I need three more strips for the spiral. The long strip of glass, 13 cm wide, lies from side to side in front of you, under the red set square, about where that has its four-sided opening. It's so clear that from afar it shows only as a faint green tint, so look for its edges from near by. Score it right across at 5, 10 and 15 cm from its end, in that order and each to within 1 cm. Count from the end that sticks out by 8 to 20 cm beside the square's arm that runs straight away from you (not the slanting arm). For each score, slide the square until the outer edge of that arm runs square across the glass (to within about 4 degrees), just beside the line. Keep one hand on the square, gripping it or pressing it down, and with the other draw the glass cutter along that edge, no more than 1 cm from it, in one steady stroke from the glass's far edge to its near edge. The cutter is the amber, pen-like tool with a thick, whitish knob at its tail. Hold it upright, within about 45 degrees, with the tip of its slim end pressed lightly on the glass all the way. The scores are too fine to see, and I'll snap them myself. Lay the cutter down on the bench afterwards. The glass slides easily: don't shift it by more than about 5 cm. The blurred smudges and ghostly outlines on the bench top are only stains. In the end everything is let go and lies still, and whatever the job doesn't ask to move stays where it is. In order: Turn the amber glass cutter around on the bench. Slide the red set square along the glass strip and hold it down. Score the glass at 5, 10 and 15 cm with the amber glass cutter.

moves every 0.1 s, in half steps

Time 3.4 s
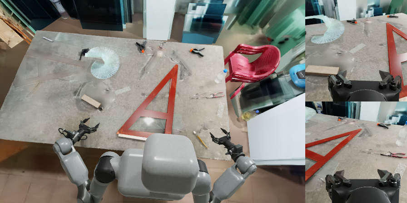C568 R621794316472558577594499534090e581776195 L399796334537558573590498456090e417773208

R503502503499500497500e504498500
R513510510496496488500e517496500
R524518520494492476500e537488504
R536522534491488462500e556482505
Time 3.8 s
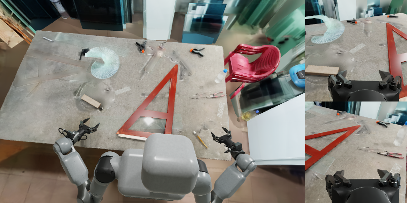C568 R625796319478563575592488537090e586774195 L399796334537558573590498456090e417773208

R546524546490482451500e574474510
R549516561491474442500e591464515
R551508572493468432500e601454521
R548498584494462424500e609442529
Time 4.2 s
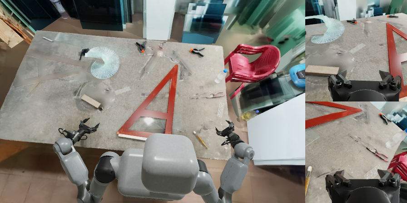C568 R637799332497572569571453553090e602767199 L399796334537558573590498456090e417773208

R530488598495452421500e614432537
R507478611497442417500e618420549
R480476615499434416500e614410559
R445480611500424418500e607398566
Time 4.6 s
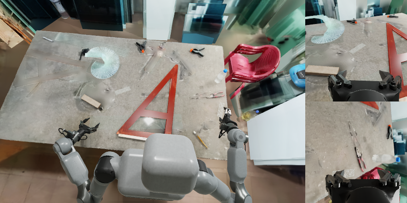C568 R638794354511569571507428569090e624751208 L399796334537558573590498456090e417773208

R409496599497414421500e599390576
R382516575494408424500e589384585
R364542543489404431500e575380592
R357572503481402439500e562376598
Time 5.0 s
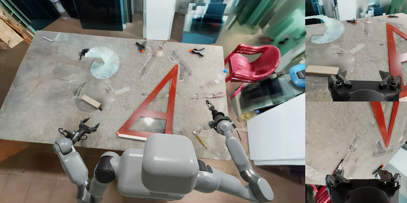C568 R614798368498568573431446548090e640730224 L399796334537558573590498456090e417773208

R369596461475402445500e545376602
R394610419469404449500e531380601
R429616386463410453500e516384599
R468612360459418458500e505392597
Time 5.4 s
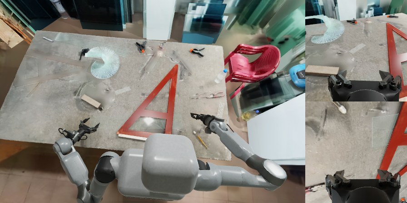C568 R593819351482585549402481497090e645707243 L399796334537558573590498456090e417773208

R503600348455428461500e493402592
R537580349457438463500e486412583
R556554365461448467500e481424574
R568540374462458470500e478436565
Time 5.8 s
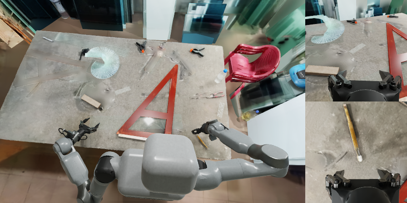C568 R599834321490598515409497459090e643692258 L399796334537558573590498456090e417773208

R565522401469468475500e479450552
R552510430477478482500e483464538
R534504458487488490500e488478523
R517502483495494496500e494490510
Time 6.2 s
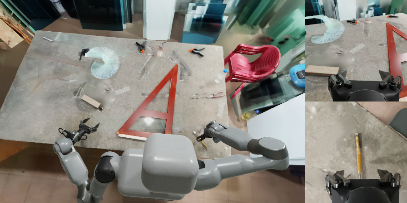C568 R607836309499600500415500447090e640685265 L399796334537558573590498456090e417773208

R508500497
hold
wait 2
L523508507499508502500
L547518512498516506500
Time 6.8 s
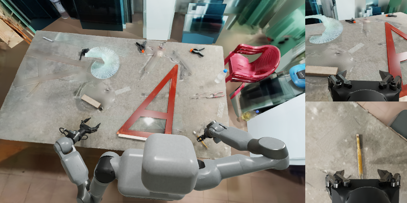C568 R608836308500600500416500446090e640684266 L402797335539559571588498453090e416773208

Re486478531 L564522517497520507500e465478497
Re481474538 L570522519497522507500e458472498
R507500494 L572526514495524507500
L546516510498514506500
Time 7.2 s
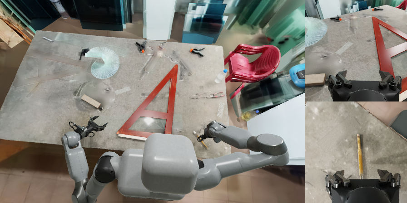C568 R608836309500600500416500446090e638682269 L414801338546562564581501441090e410769209

R500512496500498500474 L544514513498514506500
R500520494500496500474e490498530 L558520517498520506500e464488520
R501524492500494500482e489502532 L570522519497522507500e459488527
R502516494498496499495 L549516511498516506500
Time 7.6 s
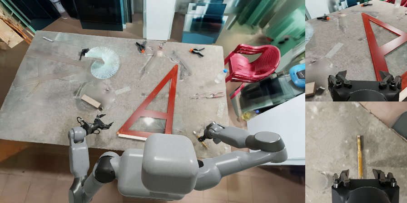C568 R609839307500600500417500444065e638683272 L425805341550565557573504432090e404768213

R502518494500496500478 L551514512499516504500
R501522498502496501478 L558522517498520506500
R500526494500496500484 L570524519497522507500
R500518496500496500495 L546516514498514506500
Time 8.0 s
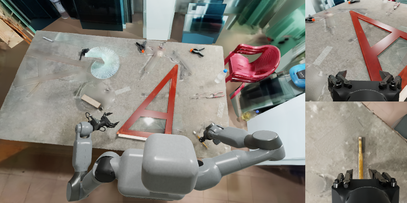C568 R610843306501600500419501441044e638685274 L436809344554568549563505423090e399768221

R497516497499498502495 L549516513498516506500
R496518500 L558522517497520507500
R497520501 L568524519495522507500
R496514500e504516501 L547518512497514503500
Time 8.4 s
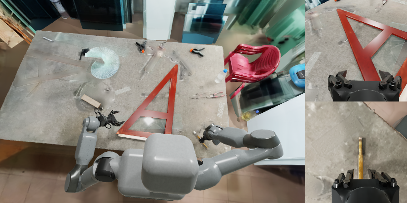C568 R610846305501600500420500441040e638688276 L448813346557572540553505415090e395769231

R496512500e504514500 L544516513499514504500
R495514502 L556522516497518507500
R497516503 L567524520497522507500
R495512502 L547516512498516506500
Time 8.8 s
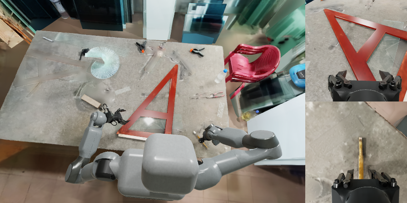C568 R610849305501600500419500441040e638690275 L459817349558575532542506409090e393770242

R495506502502498501460 L545518511498516506500
R494502504502498501460 L556522516497518507500
R495500502500500500472 L566524518495522507500
R493500501499500502488 L547516512498516506500
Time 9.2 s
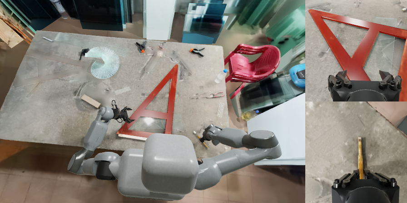C568 R610849306501600500420501440013e638691276 L469821352558578523529506405090e394772255

R493500501499500502488 L546518514498514506500
R497500501500500500488 L559522515496518505500
L571524517496522505500
L546518514498514506500
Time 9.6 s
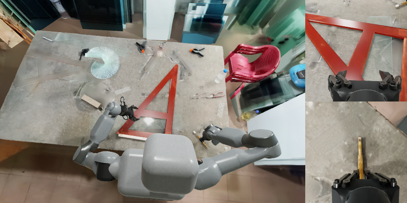C568 R610849306501600500420501440013e638690277 L480826355557581514517505402090e399775267

L546516514498514506500
Re503504493 L556522516497518507500
Re504504491 L571524517496522505500
L547518512497516503500e519492559
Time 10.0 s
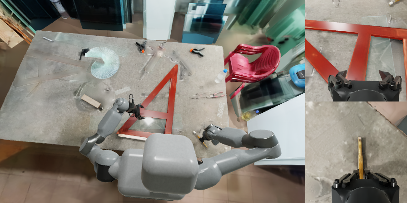C568 R610849306501600500420501440013e638691276 L492829358556583505505503400090e405776279

R498498499 L540516514498514506500e516488556
R498496499 L537518515499514508500
R500494500 L545516511498514506500
R501494503 L535516510497512503500
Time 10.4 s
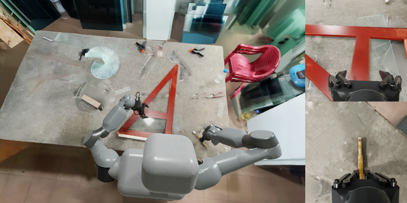C568 R609849306501600500420500440013e638690276 L500833360553585499495502400090e410775289

R502496501 L529512509499510504500e514486540
L517508507e501484530
R501496498 L511506504499504502500
R501494498 L509508506499504502500
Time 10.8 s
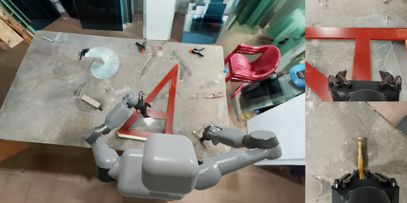C568 R609848306501600500420500440013e638690275 L503834361551586496491501400090e412773294

R500492500 L514504503
R500494500 L512504503499504502500e502488522
R500496500 L510504502e497484523
R500496500 L504504506499504502500
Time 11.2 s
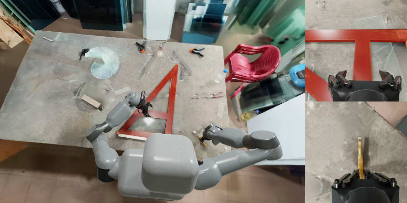C568 R609847306501600500420500440013e639689275 L506835362550586494488501401090e413772298

R502496501 L505506504
R502496501 L509504504499502502500
R503496499 L509502499
Le496492509
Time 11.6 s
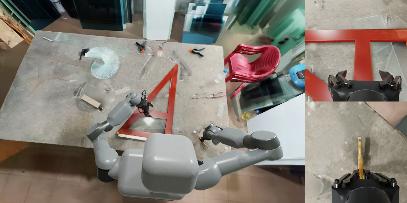C568 R609847306501600500420500440013e639689274 L507835362550586493487500401090e414771299

Le493492506
L495500502
hold
hold
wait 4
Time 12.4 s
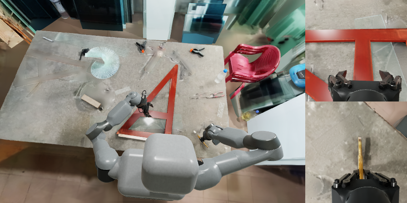C568 R609846306501600500420501440013e639689273 L507835362550587493487500401090e413770300

hold
R500500500500522500490
R500500500500544500490
R496500505502576501490
R493500506504598501490
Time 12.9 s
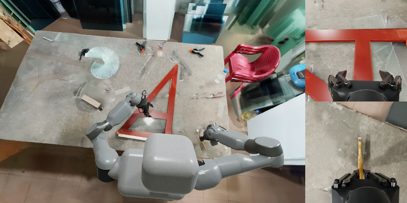C568 R610846306502600499402502478013e642694266 L507835362550587493487500401090e413770300

R492500503503604503490e519536443 Le492488510
R494502500501606503490e511530457 Le489486511
R499500502500604500490
R496500499500604500490
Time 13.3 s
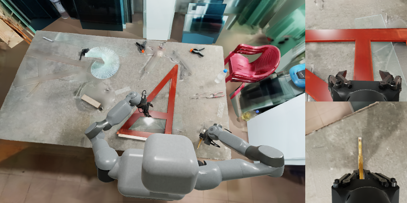C568 R610846306501600500415501553013e645700256 L507835362549587494487500401090e412769301

R497502497499604502490
R497502497499604502490
R500502496500604500490
R500502496500602500490
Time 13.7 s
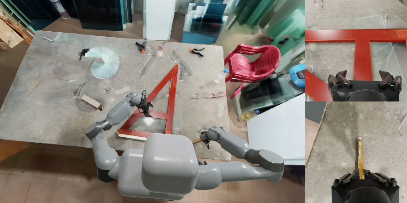C568 R610846306500600500478500597013e645704252 L507835362550587493487500401090e412768301

R497502497499602502490 Le492486510
R499500497500602500490 Le490486509
R501500496500602500490
R498502495499602502490
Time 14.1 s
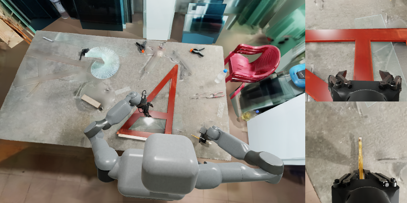C568 R609847306499600500550500586013e646706251 L507835362549587494487500401090e411767302

R500502496497594501490e490448567
R513498499497594497490e493458555
R518494503499580493490e494476532
R516498498498562495490
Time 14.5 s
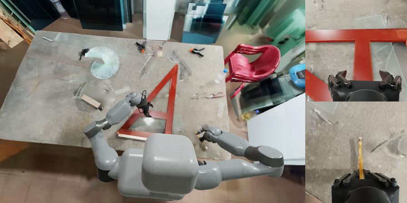C568 R609847305499600500588500547013e645701258 L507835362550587493487500401090e411767302

R506506500498526499490
R499514502e489478549
R505516498e486470563 Le493490508
R510512496497496497490 Le493488508
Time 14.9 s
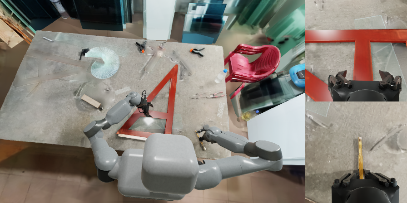C568 R609849305499600500592501540013e643698264 L507835362550587493487500401090e410766303

R506506500499498497521
R503504499498500499521e495494517
R502500501498500499518e497494514
R504500500499498497506
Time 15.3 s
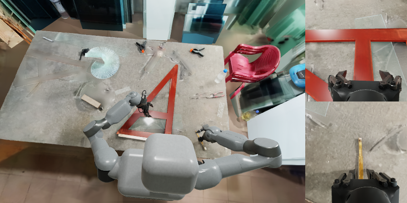C568 R609849306499600500592501540032e642697267 L507835362549587493487500401090e410765303

hold
hold
hold
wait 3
R500498500507500503500
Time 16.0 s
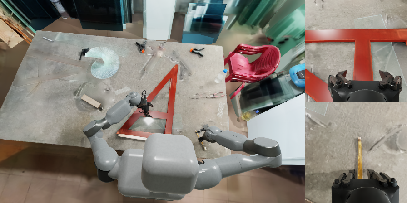C568 R610849306500600501591500541033e642696266 L507835362550587493487500401090e410765303

R500496500514500508500
R495492496525504514500e510488431
R495488502533504515500e475424546
R501490496519502507500
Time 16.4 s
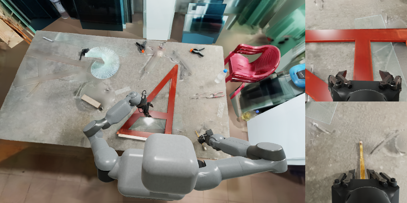C568 R608848307491598519592501539033e643692262 L507835362550587493487500401090e410765303

R518494488e481464546
R507500492
hold
Re503504493
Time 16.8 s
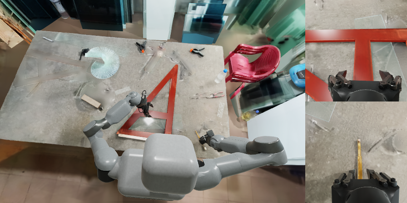C568 R610848306492598519591500540033e640687269 L507835362550587493487500401090e410765303

Re504504489
Re505504487
Re505504487
Re505504487
R497492503498500499500 L510514497500500500494
R494484509498502499500 L517530496500502500494
R494476519498504499500 L523540490498502499491
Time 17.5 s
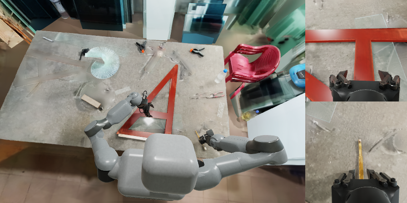C568 R609846306492598517592501539033e639686270 L509839362550587494487500401084e412766303

R496474522496504499500 L522540489498500499494
R494478519 L518530492
R494478521501500498500 L516524493
R495480517499502497500 L512520496
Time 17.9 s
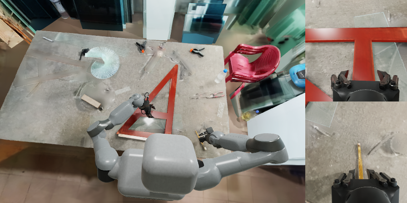C568 R608842308494599515593500537033e638683271 L512844361550586493487500401080e415769303

R495482517 L510520496
R496486516e502496490 L509516495
R497490512e505500487 L509512495
R497492512500502500500 L508512497
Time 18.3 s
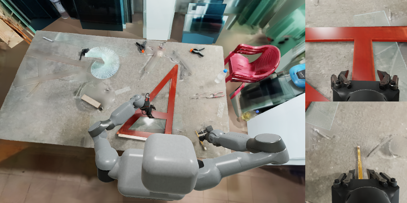C568 R608840309495599514593500537033e638682270 L513846361550586493487500401080e416770303

R496492509 L508512497
R497492512 L509512495e512514492
R498492510 L509512495e513514490
R499494508e505504487 L509506495
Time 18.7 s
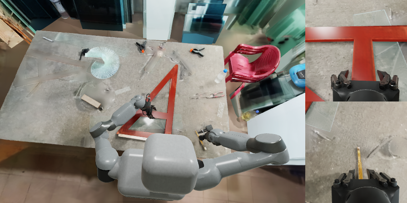C568 R607839310495599513593500536033e638681270 L514848361550587493487500401080e418771302

R500496506e505506487 L503502497500502500460
R497498507 L503500497500502500460
R498498506 L503500497500500500460
R498498506 L503500499500500500460
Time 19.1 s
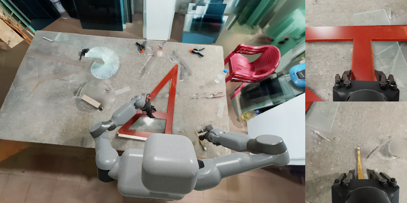C568 R607839310495599514593500536033e638682269 L514849361549587493486500401065e418771302

R499498504 L503500499501500498460
L503500499501500498460
hold
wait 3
R496502505501500503500e503504497
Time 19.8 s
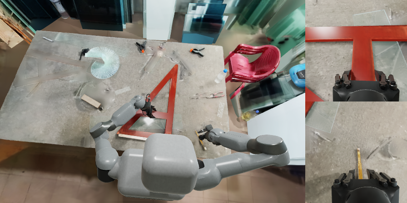C568 R607839311494599514593500536033e639683268 L514849361550586493487500401065e418771302

R480504518505500509500e510518487
R463506539513500516500e518536471
R445508556521502523500e525554454
R437504567527502530500e527570438
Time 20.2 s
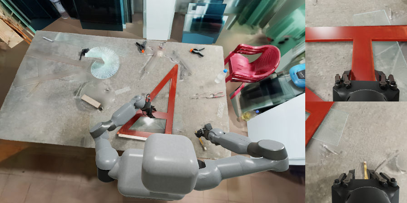C568 R598839320482595525592508538033e642690261 L514849361550586493487500401065e418772302

R435496575533502535500e527584421
R447484580538504535500e521594405
R461476575539504533500e511604390
R480468567541506532500e498608381
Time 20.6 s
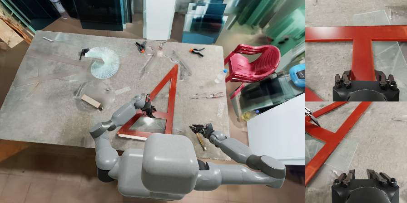C568 R587835336461578548589518542033e645708242 L514849361550586493487500401065e418772302

R496458565545508529500e484608379
R527468530542506519500e465616355
R552480499539512516500e447614347
R563490478533512509500e433596361
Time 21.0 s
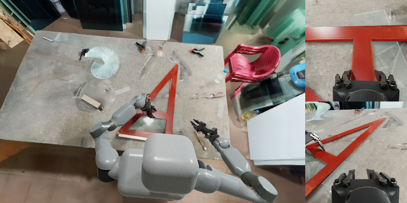C568 R590827342453555569587515547033e638728218 L514849361550586494487500401065e418772302

R571504453527510502500e419584369
R573518430522510498500e409572377
R572532412515512495500e403560388
R562542400509512493500e401546402
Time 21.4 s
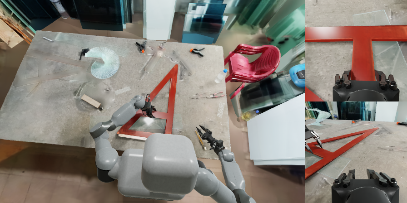C568 R602830328456545578588505546033e622741195 L514849361550586493487500401065e418772302

R550546395505510493500e404536416
R538548395500508494500e411526432
R530542409499508493500e425518446
R520532428498506495500e442510462
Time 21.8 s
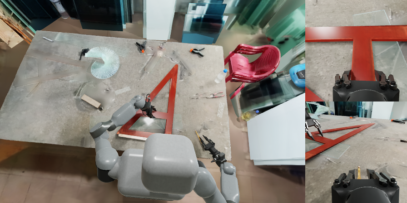C568 R608838310462546580590500543033e606746183 L514849361550586494487500401065e418772302

R511520455e466506478
R506510479e487502490
R504504491
R502502494
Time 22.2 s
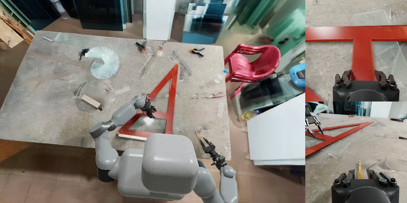C568 R609839307463546581591499542033e603747181 L514849361550586493487500401065e418772302

R502502494
R501502496
R501502496
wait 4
R496506511507500505500 L500496500
R492510520514500508500 L500494500
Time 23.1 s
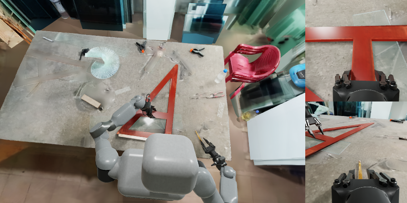C568 R609840307462543582590499543033e602749182 L514849360550586493487500401065e418772302

R485520533523500512500 L503494514500498500490
R481526542531500514500 L506494528500494500490
R489542532520502510500 L507494542500492500490
R496550522509502506500 L507494548500490500490
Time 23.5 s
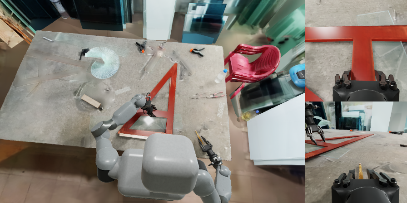C568 R606846312459527587590499543033e599762189 L516849364550586494489499401065e421771304

R497532512e470546527 L505494552502488501490
R497520507e466536515 L505494552502488501490
R503508508 L505494552502488501490
R502508505 L505494552502488501490e532504511
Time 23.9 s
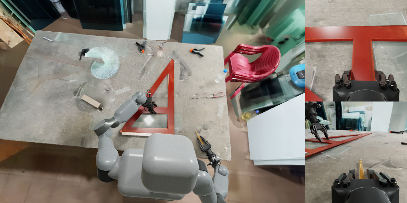C568 R606849313459526587590499543033e594768193 L517849373550587498497499400065e425771306

R500506504500500500467 L506494550502490501490e530504510
R501506503499502502467e479516504 L507494546501490498490
R500506500497502501478e473518502 L504494538501492498490
R500506500497502501487 L502494533502492501490
